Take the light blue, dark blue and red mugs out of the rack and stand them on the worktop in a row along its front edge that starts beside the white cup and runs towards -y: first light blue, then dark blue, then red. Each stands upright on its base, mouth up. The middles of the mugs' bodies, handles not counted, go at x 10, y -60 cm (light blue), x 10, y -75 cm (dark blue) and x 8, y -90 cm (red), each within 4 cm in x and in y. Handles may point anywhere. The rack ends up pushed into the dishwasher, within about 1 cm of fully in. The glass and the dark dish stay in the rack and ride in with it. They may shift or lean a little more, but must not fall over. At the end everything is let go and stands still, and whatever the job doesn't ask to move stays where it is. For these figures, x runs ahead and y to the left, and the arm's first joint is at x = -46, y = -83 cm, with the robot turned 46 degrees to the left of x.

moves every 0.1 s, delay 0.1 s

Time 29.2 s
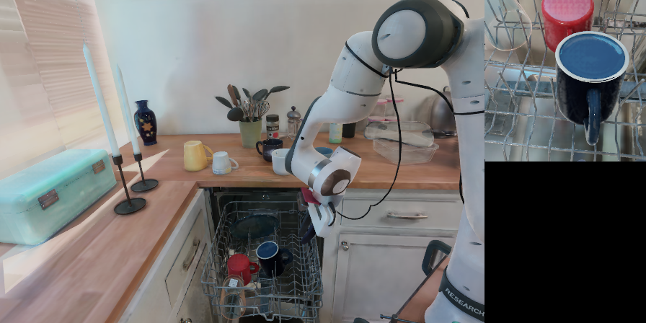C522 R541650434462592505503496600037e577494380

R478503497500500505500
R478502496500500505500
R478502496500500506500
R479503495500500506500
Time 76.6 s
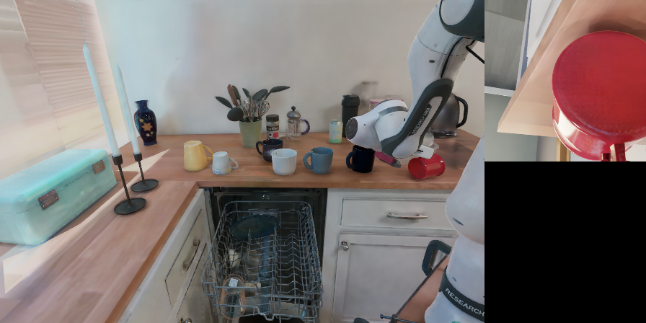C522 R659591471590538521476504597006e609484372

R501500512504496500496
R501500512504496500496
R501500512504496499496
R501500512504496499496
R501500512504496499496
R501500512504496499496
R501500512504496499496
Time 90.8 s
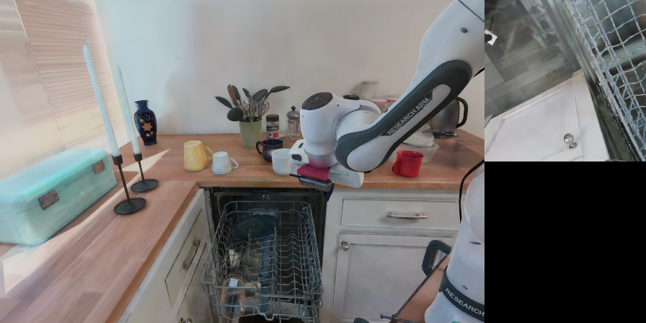C522 R556606425521593529418501557000e620482344

R465518479495495501500
R465520477495495500500
R464520476495494500500
R460522473495493501500
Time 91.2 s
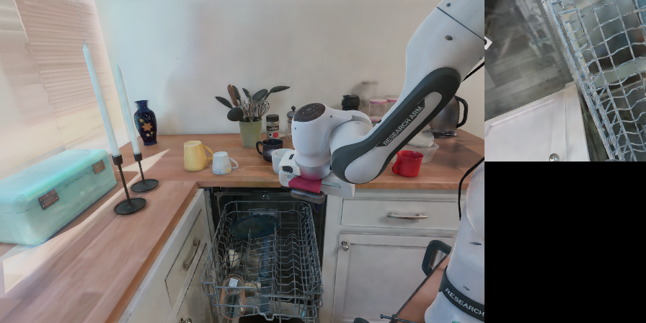C522 R547611419518594529413501550000e615481347

R466518479495495500500
R467519477496494500500
R465520475496494500500
R462522471496492500500
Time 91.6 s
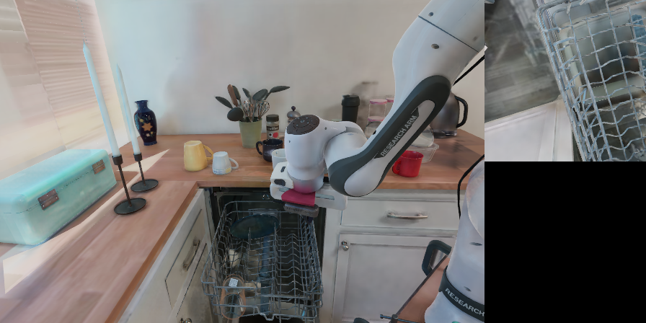C522 R540617412514595529409501542000e610481350

R468518477496494500500
R469520476497494500500
R469521474497493500500
R467523469497492500500
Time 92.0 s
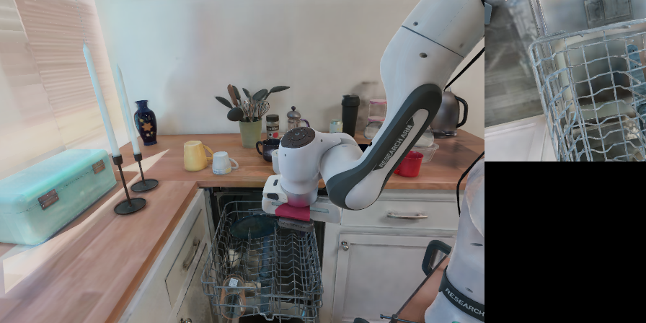C522 R532622404510596528406500534000e604481353

R473519476498494499500
R474521475499493499500
R474523474499493499500
R473526469499492499500
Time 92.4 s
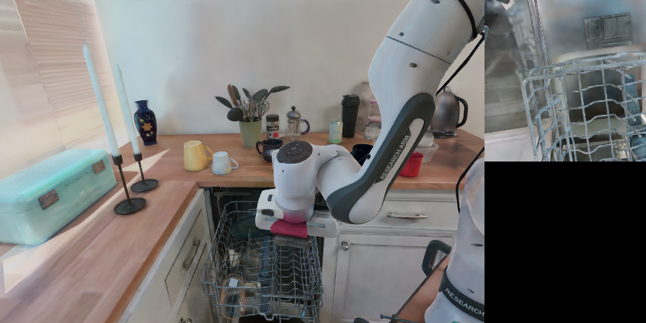C522 R527628395507596527404500527000e598482355

R477522475499494499500
R479526474499495499500
R479529474499495499500
R479534471499495500500
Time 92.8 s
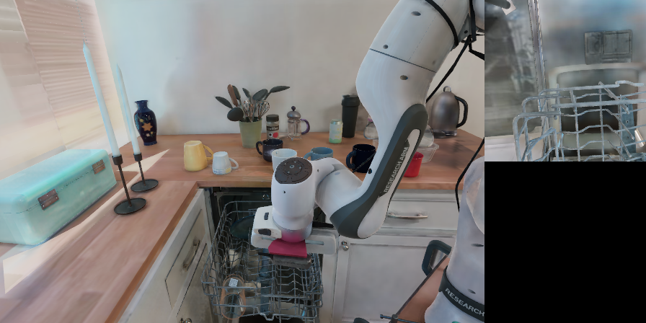C522 R523634387505596527402500520000e592484357

R481529476499496499500
R483534480499498499500
R483539484499498499500
R483546484
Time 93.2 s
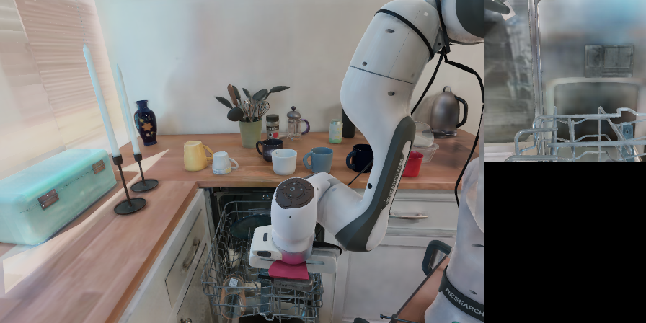C522 R521642379504596527401499516000e583486360

R485539489
R486541494
R486539500500499499500
R487538503
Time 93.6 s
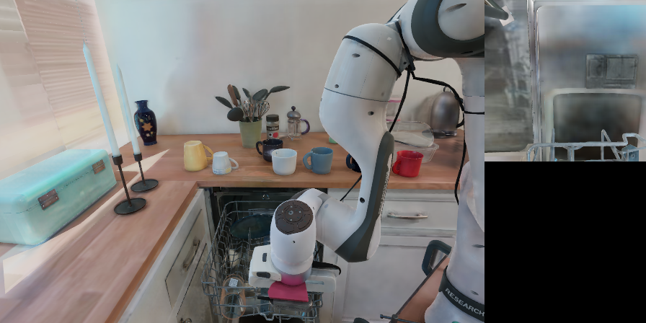C522 R520652375503597526401500514000e572492364

R488535503
R489527503
R489523504
R489519505
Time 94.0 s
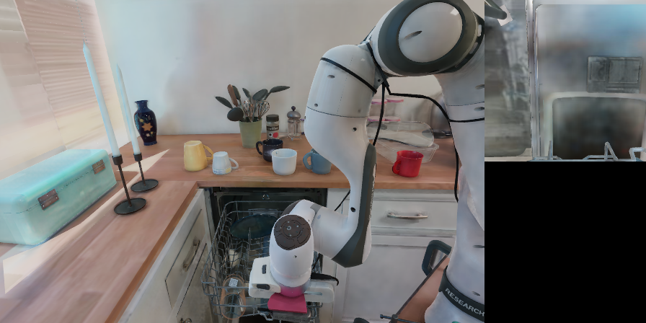C522 R519660375504597525401500514000e564497367

R490517506
R490517505
R491517505
R491517505
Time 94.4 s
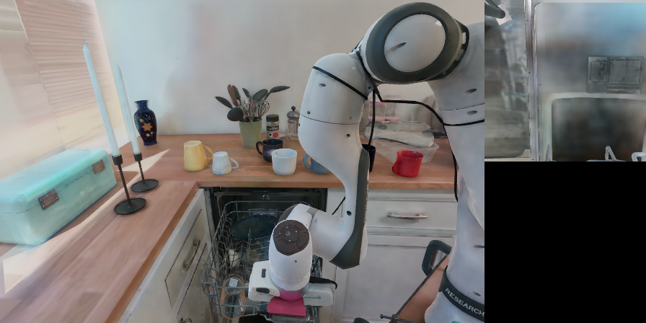C522 R519663375504597525401500514000e561500368

R491517505
R491515505
R491512504
R491510504
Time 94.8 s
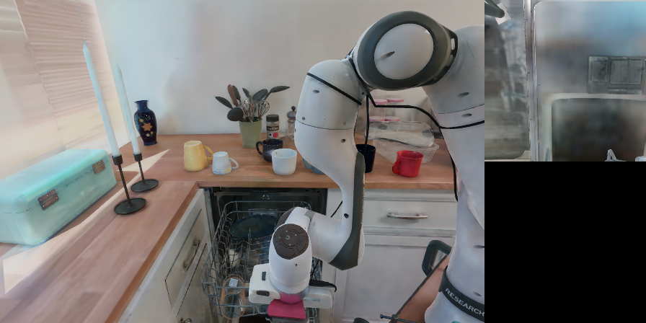C522 R519666376504597525401500514000e559502369

R491508503
R491507503
R491506503
R491506504
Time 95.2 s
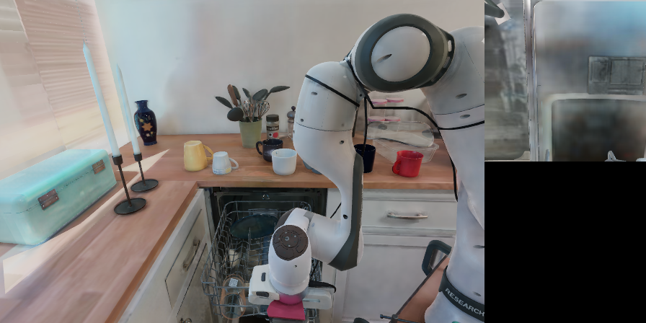C522 R519667376504597525401500514000e558502369

R493506503
R494506503
R495505503
R495505503
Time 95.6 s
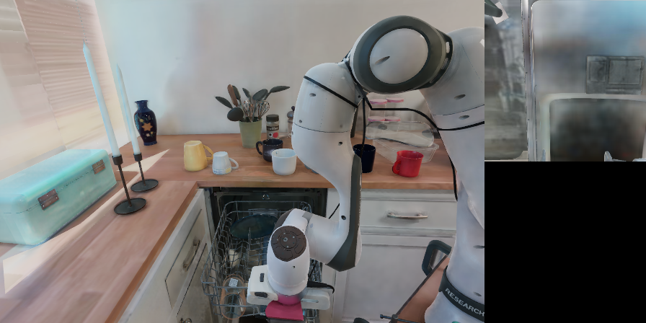C522 R518667376504597525401500514000e558503369

R495504502
R496504502
R496504502
R496504502
R496504502
R496504503
R496504502
R497503502
R498503502
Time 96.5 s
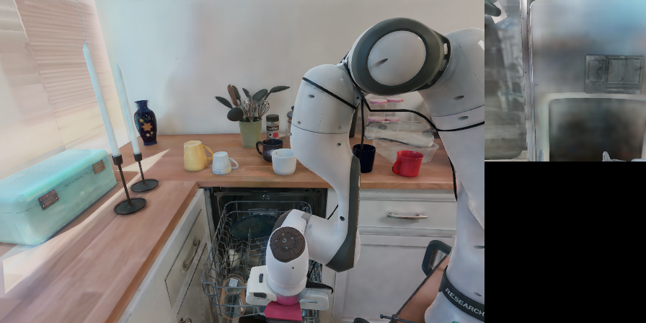C522 R517668376504597526401500514000e557503369

R498502502
R498501502
R498501501
R498501501
hold
R499501501
R499501501
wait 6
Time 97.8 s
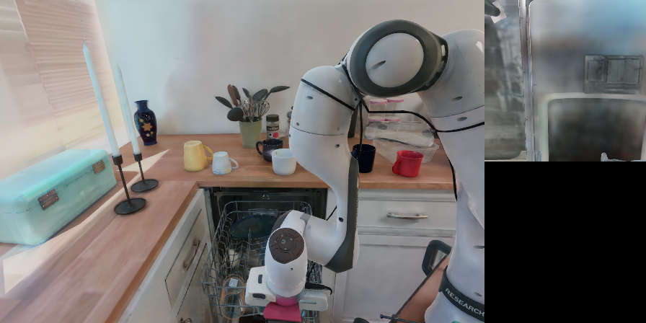C522 R517668377504597526401500514000e556504369

R501500507
R502500513
R503500522
R504500527501500500500
R505500534502500499500
R506501538503500499500
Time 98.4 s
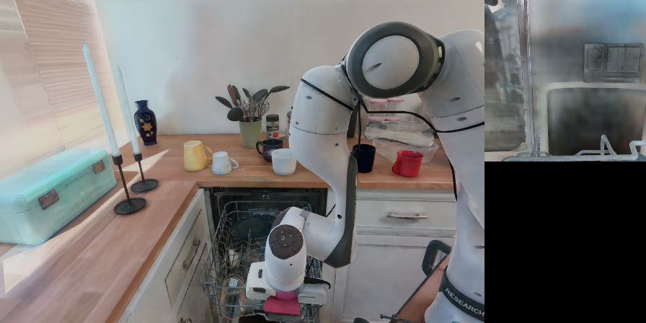C522 R518668382504596528401500515000e557504370

R507501547506500498500
R508501555509500498500
R508500550508500498500
R508500552510501498500
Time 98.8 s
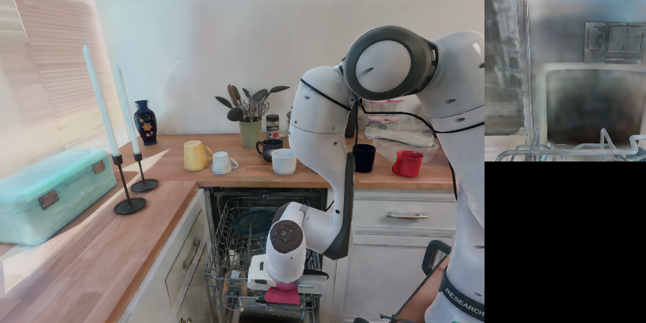C522 R519668392504594533401500513000e556505371

R508500553510501498500
R508500552511501498500
R508499554511501498500
R508499557512501498500
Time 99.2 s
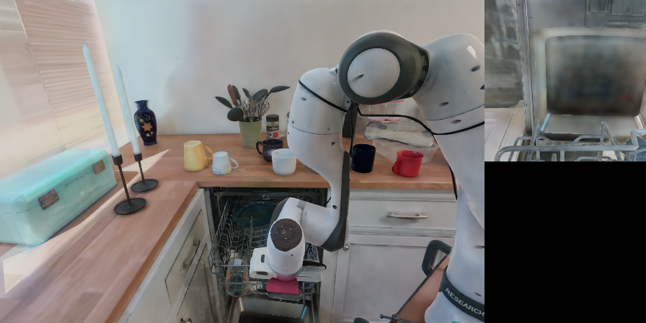C522 R521669405505591542401500513000e556506373

R508499556512501498500
R509499558512501498500
R509498559512501498500
R508498557512501498500
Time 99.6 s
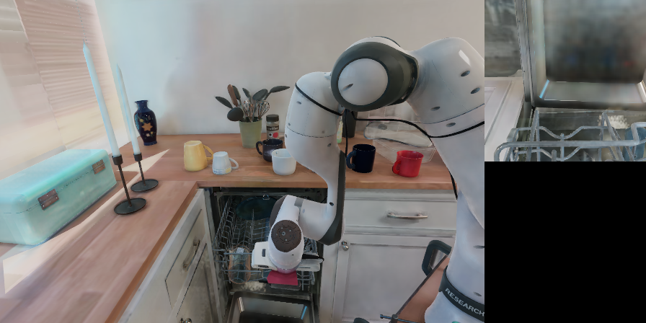C522 R523669419507585552401500513000e554509375

R509498558512501498500
R509498558513501498500
R509498556512501498500
R509498557512501498500
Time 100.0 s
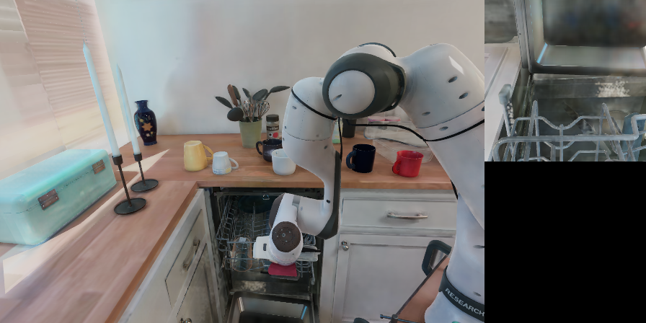C522 R525669433508579561401500513000e552512377

R509498558512501498500
R509498554511501498500
R509499555510501498500
R510499556509501498500
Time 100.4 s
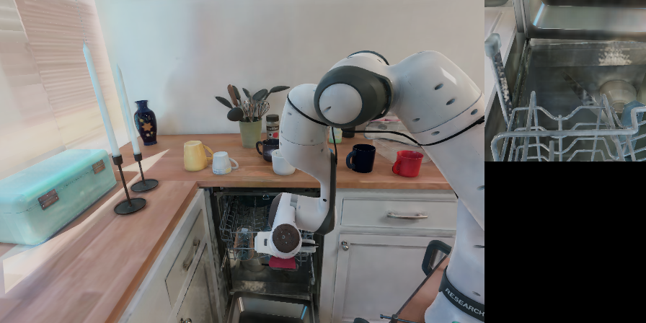C522 R526669447509571570401500513000e550516380

R509499548508501498500
R510499550506501498500
R510499552505501499500
R508499541503501499500
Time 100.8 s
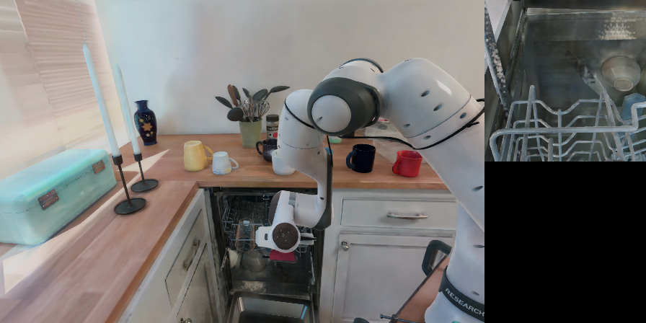C522 R528669459510566575401500513000e549520383

R509499542
R509500542
R510500542
R510501543
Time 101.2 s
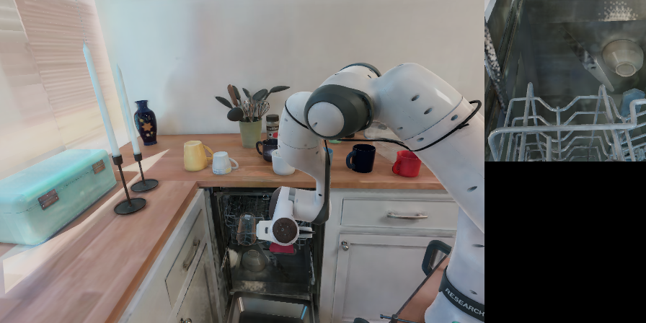C522 R529669470510564577401499514000e550523387

R509501534
R508501531
R508501527
R507501522
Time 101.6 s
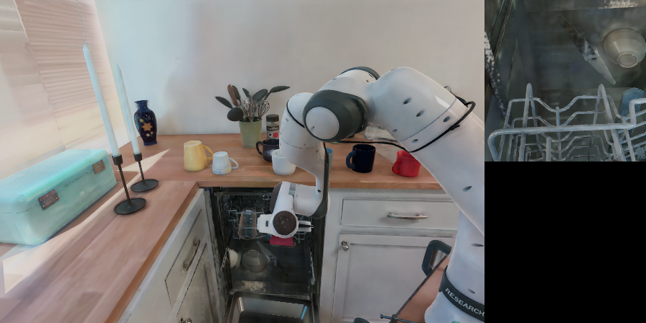C522 R531669478510563577401498515000e551525391

R507501520
R507501519
R507501518498499498500
R507501518498499498500
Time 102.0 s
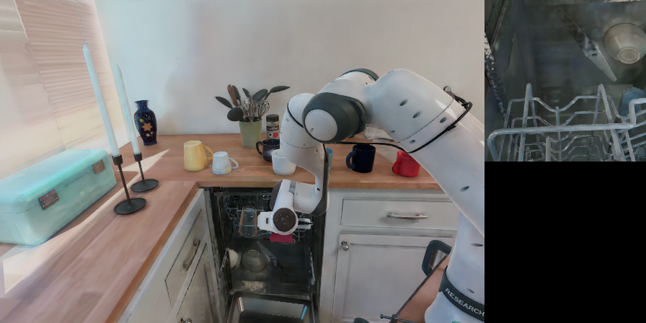C522 R531669482510563577401498515000e551526393

R507501518498500498500
R507501515498500498500
R507501515498500497500
R507501516498499497500
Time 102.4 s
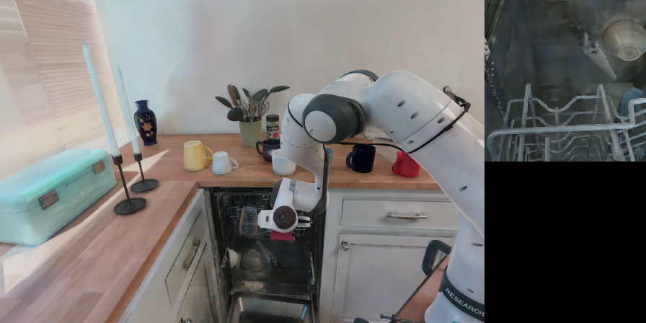C522 R531669485510563577401498515000e551527394

R507501514498500498500
R507501512
R507501510
R506501508498500498500
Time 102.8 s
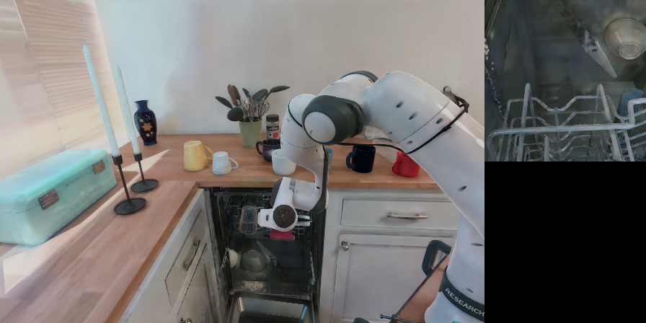C522 R531669486510563577401498515000e552528395

R506501508498500498500
R506501507
R506500507
R506500507
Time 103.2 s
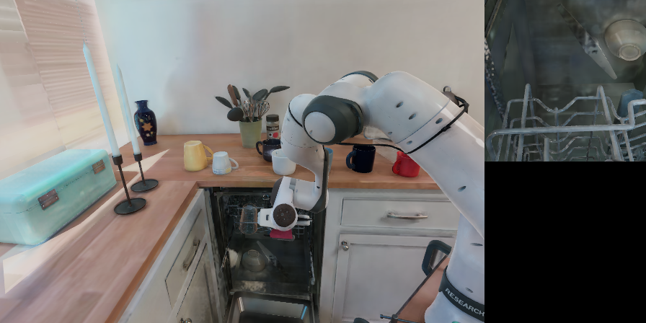C522 R531669487510564576401498514000e552528395

R506500507
R506500507
R506500507
R506500507
R506500507
R506499507
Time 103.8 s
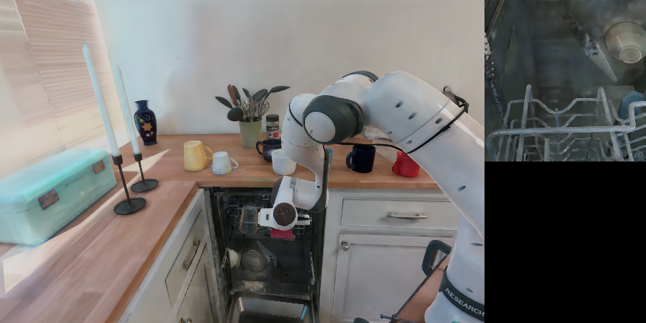C522 R531669487510565576401499513000e552528396

R506499507
R504496492
R502492478
R502492476
R500489465501501499540
R498487456500501499540
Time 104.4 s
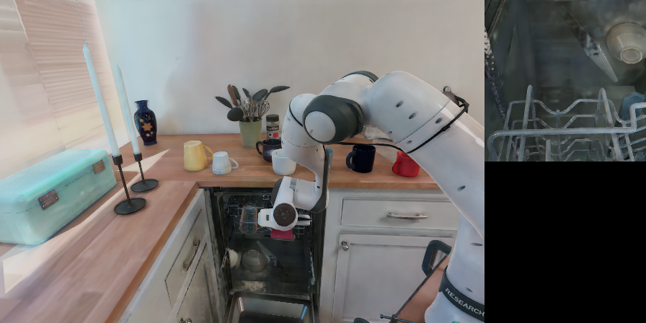C522 R532669486510564576401500513006e552528395

R498485452500501500540
R499484453500502500540
R502485461501503500536
R503486465501503501519
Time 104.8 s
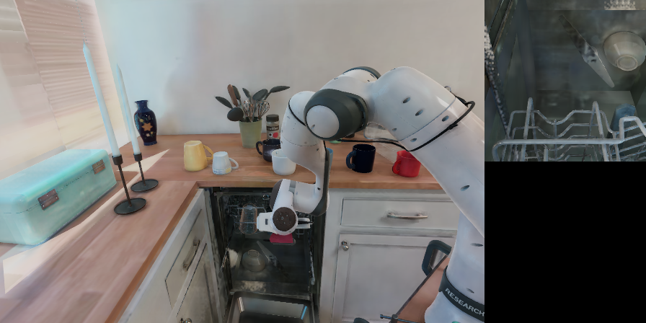C522 R530668479509565576401501511071e552525392

R504488468500503501505
R504489469500504501500
R504489470500504501500
R503489470501504501500
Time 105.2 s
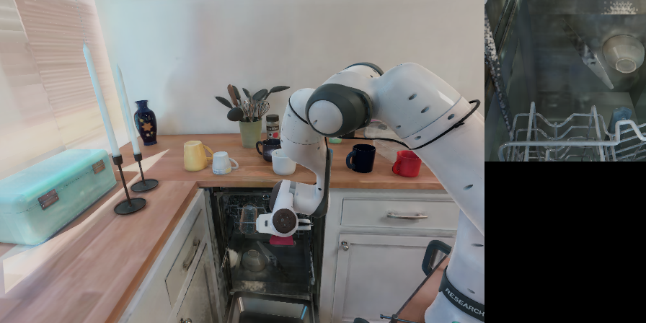C522 R529667475509565576401501511082e552522390

R503490469501503501500
R503490469500503501500
R504490472500503501500
R505490476500503501500
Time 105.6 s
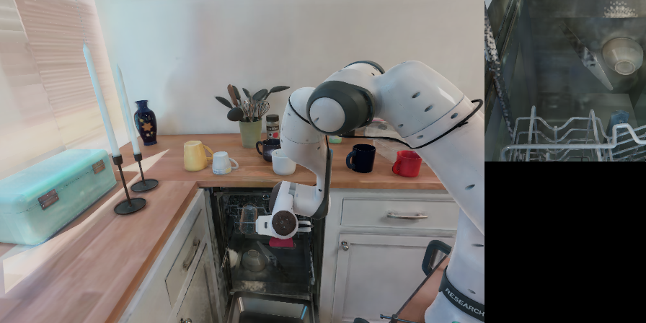C522 R529666472509565576401501511082e552521389

R505491478501503501500
R505491479501504501500
R505492479501503501500
R504492479500503501500
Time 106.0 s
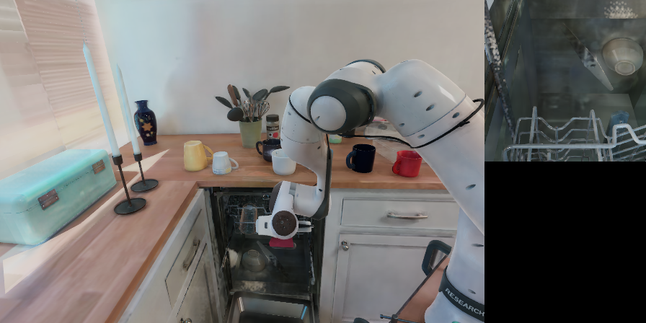C522 R529666471509564576401501511082e552521388

R504492480500503501500
R504492480500503501500
R504492480500503501500
R504492480500503501500
R504492480500503501500
R504493481
R505495485
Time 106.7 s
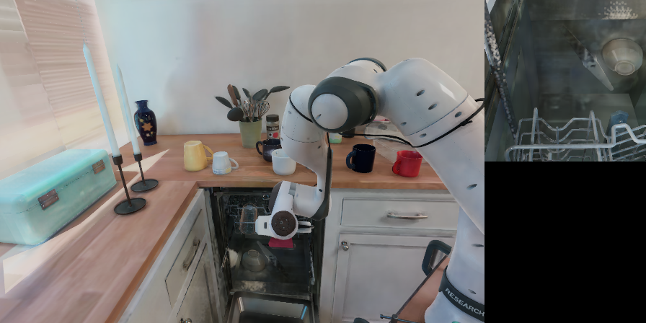C522 R528665469510564576401500513082e552519387

R506498491
R505500497
R503502501
R501503503
